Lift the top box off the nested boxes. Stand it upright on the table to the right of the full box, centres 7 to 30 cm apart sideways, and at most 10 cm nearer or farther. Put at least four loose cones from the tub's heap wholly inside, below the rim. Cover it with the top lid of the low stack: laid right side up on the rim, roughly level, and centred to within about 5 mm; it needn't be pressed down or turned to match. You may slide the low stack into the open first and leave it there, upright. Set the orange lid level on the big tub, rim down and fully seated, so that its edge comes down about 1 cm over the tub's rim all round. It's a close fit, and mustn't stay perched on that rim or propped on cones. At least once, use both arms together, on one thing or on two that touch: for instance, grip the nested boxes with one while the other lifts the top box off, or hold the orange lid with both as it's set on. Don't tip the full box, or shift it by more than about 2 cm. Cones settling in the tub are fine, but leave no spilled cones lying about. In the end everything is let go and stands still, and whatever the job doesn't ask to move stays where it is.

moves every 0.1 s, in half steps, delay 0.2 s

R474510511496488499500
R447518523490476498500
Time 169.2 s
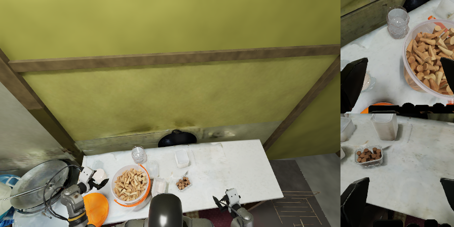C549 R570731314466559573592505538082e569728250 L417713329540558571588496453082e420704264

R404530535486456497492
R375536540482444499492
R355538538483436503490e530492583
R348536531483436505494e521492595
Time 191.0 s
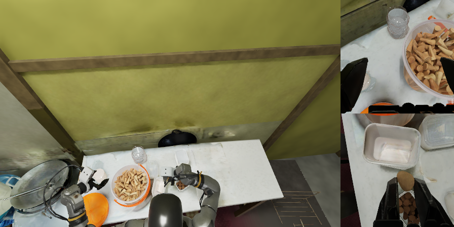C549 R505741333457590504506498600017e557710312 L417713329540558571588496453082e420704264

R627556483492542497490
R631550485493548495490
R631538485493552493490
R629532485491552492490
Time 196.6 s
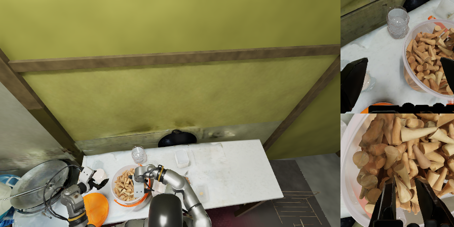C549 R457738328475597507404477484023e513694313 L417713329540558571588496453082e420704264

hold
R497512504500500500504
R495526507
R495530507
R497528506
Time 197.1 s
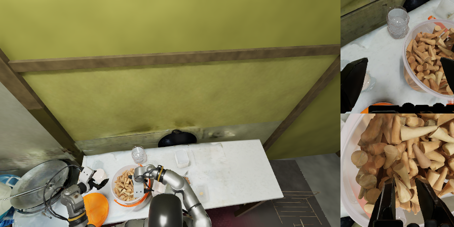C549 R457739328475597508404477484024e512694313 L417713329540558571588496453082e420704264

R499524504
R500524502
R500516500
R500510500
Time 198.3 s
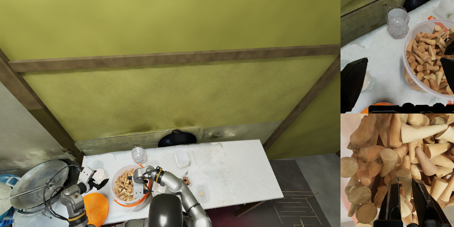C549 R455745329474596508404476484014e510697311 L417713329540558571588496453082e420704264

R502504498
R502504498
R502504500
R504504501
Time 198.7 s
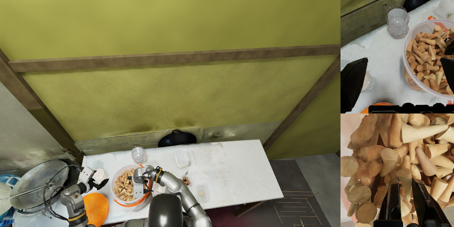C549 R455745329475596508404476483013e509697311 L417713329540558571588496453082e420704264

R504504501
R502502498
R504502501
R504482499
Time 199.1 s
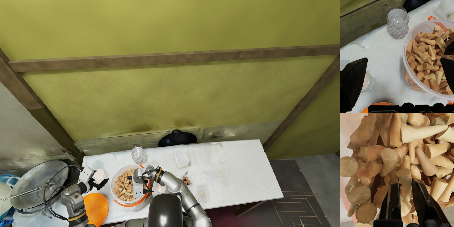C549 R455745329475596508404476483013e510697311 L417713329540558571588496453082e420704264

R508460499
R508432499
R503414496
R514424499494502509490
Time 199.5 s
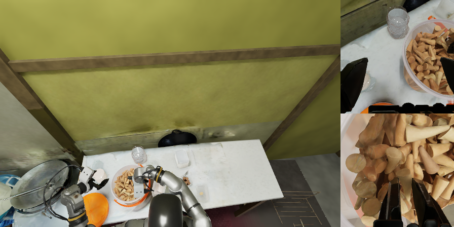C549 R457742330478597508404479484013e511695312 L417713329540558571588496453082e420704264

R528438501487504514490
R554456514480508519490
R567466514475508524490
R589474516475514526490e617500526
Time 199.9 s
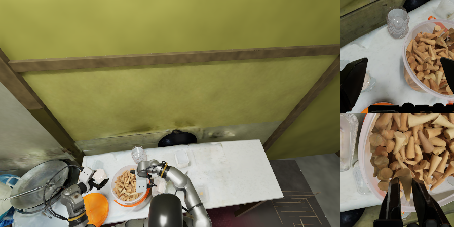C549 R463731332475597506404476488013e518691315 L417713329540558571588496453082e420704264

R597478512475514528490e624502513
R617502503476524522490
R622522490476530518490
R619544473486538510490
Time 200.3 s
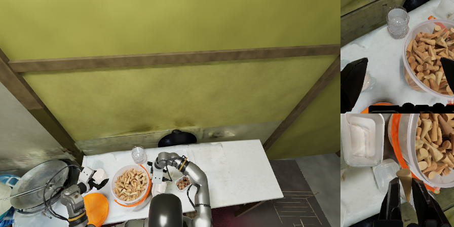C549 R482729338463593497407464506013e539692318 L417713329540558571588496453082e420704264

R612558466493544505490
R599574457500548498490
R602580464505554495490
R602580466509558498490
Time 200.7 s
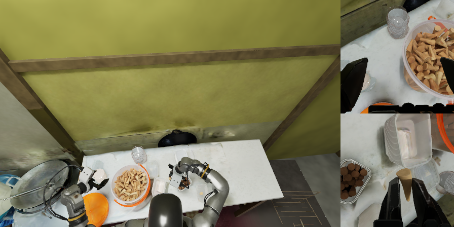C549 R507740335460591497414463536013e564696310 L417713329540558571588496453082e420704264

R608578475510562502490
R616570487509564508490e548494403
R621562496508564512490e534490415
R610542512512558514490
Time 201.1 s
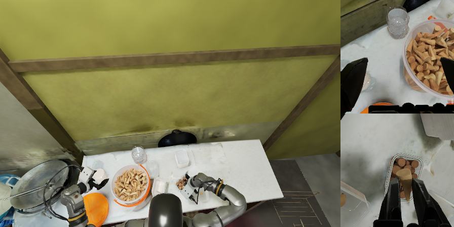C549 R529756328465593512433466567013e578697294 L417713329540558571588496453082e420704264

R597524526513550517490
R563528522510532514490
R538540513504520511490
R512548510505508507490
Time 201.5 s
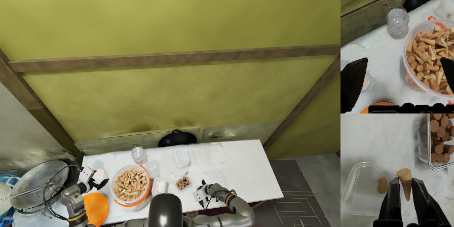C549 R549766327466590526461462584013e582696283 L417713329540558571588496453082e420704264

R505550507
R505532505
R506514503
R506506499501502496519
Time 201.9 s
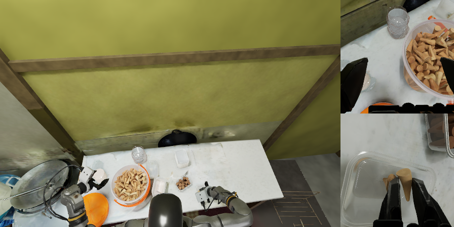C549 R551774328463588529468458585013e582701284 L417713329540558571588496453082e420704264

R505504497498502498519
R505504495498500498515
R508510487495500495500
R508510487494500497500
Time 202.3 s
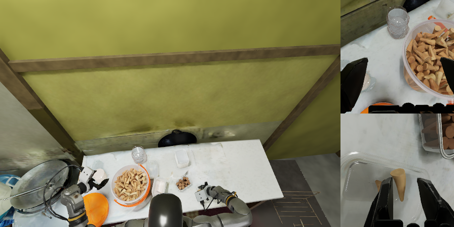C549 R550774330461587532469455584029e581702284 L417713329540558571588496453082e420704264

R508510487495502495500
R508510487494500497500
R508510487494500497500
R508510487494502497500
R508510487495502495500
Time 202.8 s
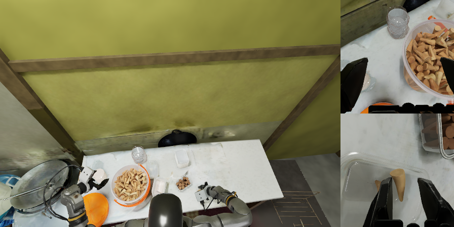C549 R550774330461587532469455584029e581702284 L417713329540558571588496453082e420704264

R508510487495502495500
R510510488495502495500
R510510488495502495500
R510510488495502495500
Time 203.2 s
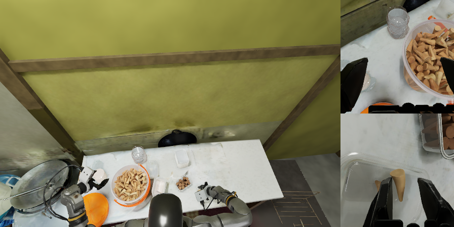C549 R550774330462587532469455584029e581702284 L417713329540558571588496453082e420704264

R510510488495502495500
R512510488494502497500
R512510488494502497500
R508486487494500497500
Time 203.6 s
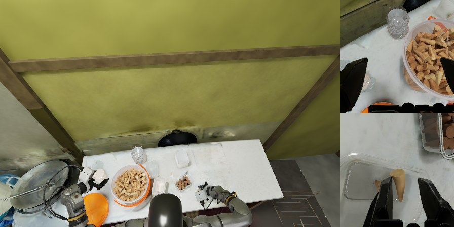C549 R550774330462587532469455584029e582701284 L417713329540558571588496453082e420704264

R506464489494502497500
R477452492496496499500
R438446503501490506500
R418450503501486506500
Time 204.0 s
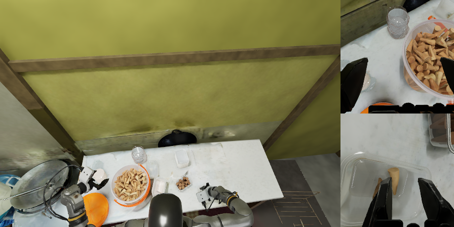C549 R552772328465589528467460586030e582699283 L417713329540558571588496453082e420704264

R418454501499486506500
R406450501499486508500
R392444500497484508500
R378432498497480508500
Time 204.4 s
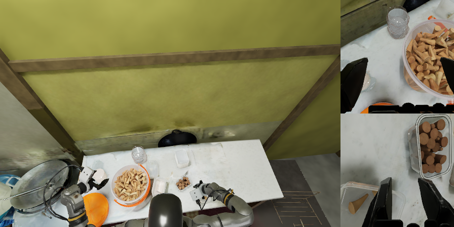C549 R540764328461589524461460583030e581697285 L417713329540558571588496453082e420704264

R370424497495478507500
R371418495493478507500e455536577
R377418496493480507500e437532586
R376414498494480509500
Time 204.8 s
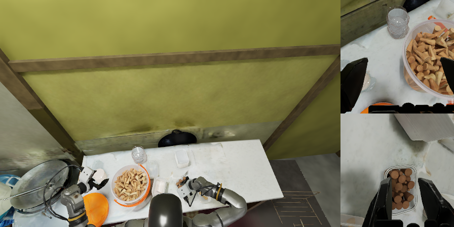C549 R518753327454588515451461578030e576701295 L417713329540558571588496453082e420704264

R378412502495480507500
R376418500493482507495
R374424497491484506495
R370438498492484509495
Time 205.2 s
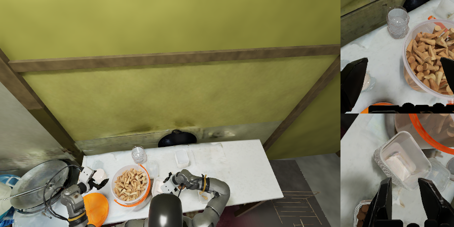C549 R494739326449586503440462570030e562703311 L417713329540558571588496453082e420704264

R362448497494484511500
R358478496497484516500
R359502494499486516500e381520494
R372528497505490519500e399534484
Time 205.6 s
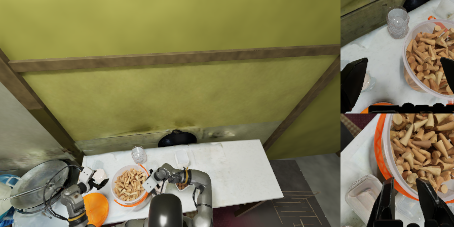C549 R470730323446584491432464564025e540700319 L417713329540558571588496453082e420704264

R387538506509494518500
R421534510509498516500
R440530505508498512500
R468512506506500509500
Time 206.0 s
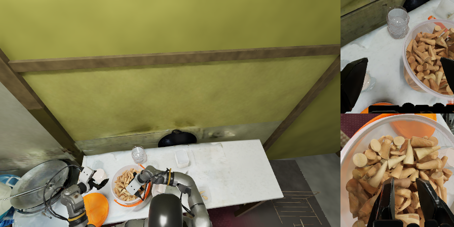C549 R449736320440579486431459560025e523705317 L417713329540558571588496453082e420704264

R483500503505498507500
R493492503505498505500
R494490501503500505500
R494490501
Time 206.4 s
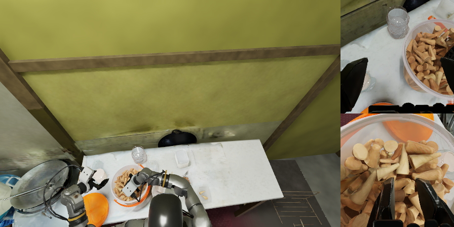C549 R444740321438578487432456559025e518707315 L417713329540558571588496453082e420704264

R494488501
R494490501
R496492501
R498494502
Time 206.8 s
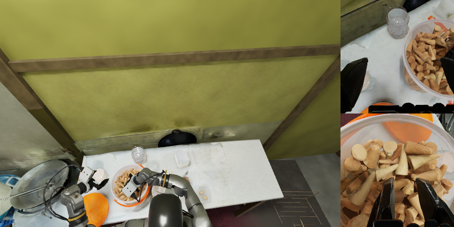C549 R444739321438577488432455558025e518707315 L417713329540558571588496453082e420704264

hold
hold
hold
hold
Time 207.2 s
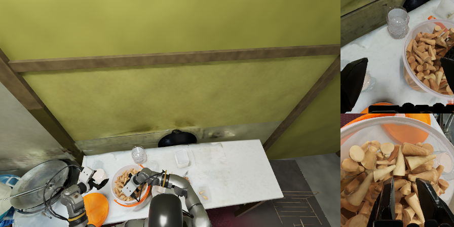C549 R443738321437577488433454558025e518707315 L417713329540558571588496453082e420704264

R494512497
R487526494
R485532493
R487532492
R491526496
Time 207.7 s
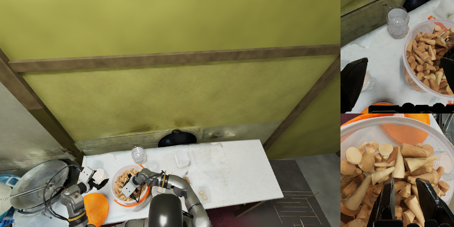C549 R442740321436576489434453558025e517707314 L417713329540558571588496453082e420704264

R491526494
R494520497
R497514495
R501512494500498498476
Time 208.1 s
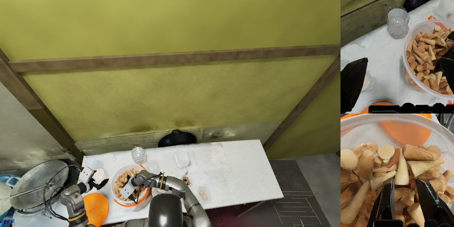C549 R440743321436576489434453558025e515708313 L417713329540558571588496453082e420704264

R501512494500498498476
R503508496498498498486
R503508496498500498486
R503508496498500498486
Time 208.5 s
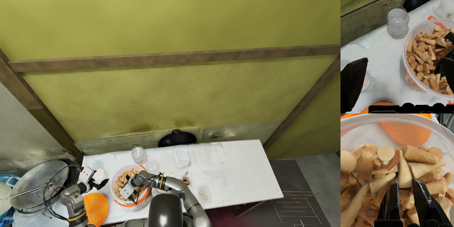C549 R439744320436576489434452558015e514709312 L417713329540558571588496453082e420704264

R503508496
R503506496
R503506496
R503506496
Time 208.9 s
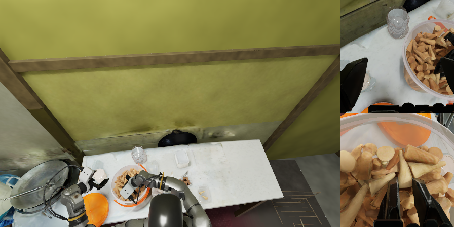C549 R439744320436576489434452558015e515709312 L417713329540558571588496453082e420704264

R503506496
R503506496
R503506496
R503506496
R509486498
R513466498
R520438502
R516414501
R532418504494502501490
R546430502492506499490
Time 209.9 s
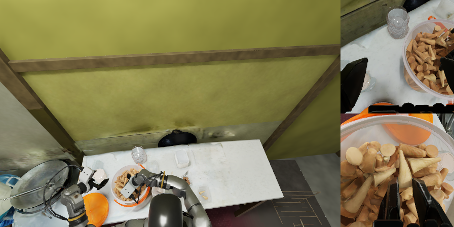C549 R442739321438578490432454557015e517706314 L417713329540558571588496453082e420704264

R568448504487510496490
R582456507485514493490
R609470506481522492490
R628480503479526490490
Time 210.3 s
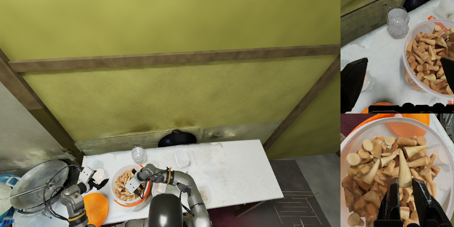C549 R452729323441580489434459563015e525702317 L417713329540558571588496453082e420704264

R642496493479530490490
R644508492481534490490e618526479
R644526492483538493490e619534463
R638534493489540494490
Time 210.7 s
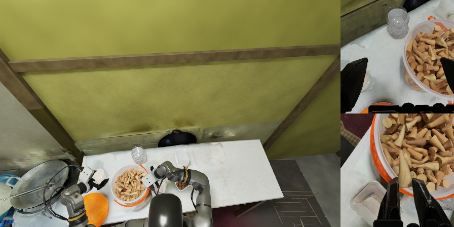C549 R477729325445583489444473579015e544703318 L417713329540558571588496453082e420704264

R636542499493540493490
R629548495495538493490
R630554503499538492490
R627556507502536490490
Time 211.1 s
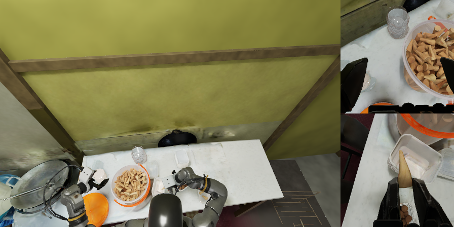C549 R503739323449586494466486593015e565709307 L417713329540558571588496453082e420704264

R626556513504536489490
R628554522506536487490
R633554529507536485490
R638554534507536483490e517492442
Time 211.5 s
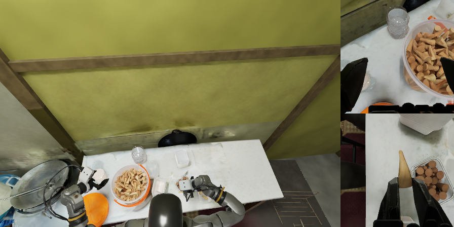C549 R528752322456590500489494599015e579709289 L417713329540558571588496453082e420704264

R628548536507532483490e507502461
R619542536507530483490
R586540530506520487490
R558546519506514491490
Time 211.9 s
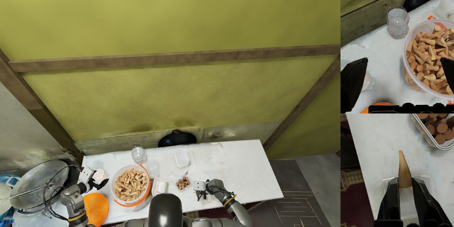C549 R550763324466594508510495599015e582708279 L417713329540558571588496453082e420704264

R528550511505506495490
R517552505
R511534504
R509512504
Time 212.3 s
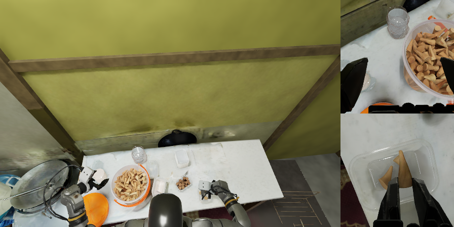C549 R559772327471595512517493598015e581711278 L417713329540558571588496453082e420704264

R507498505503500496517
R505496505502500498517
R505496505502500498514
R505496505
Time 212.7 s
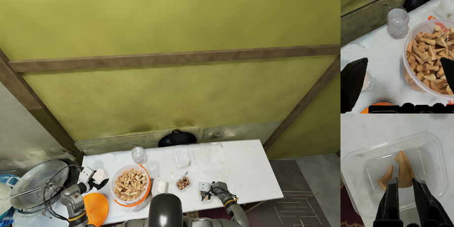C549 R559775327471595511517493598023e581714278 L417713329540558571588496453082e420704264

R505496505
R506496503
R504496503
hold
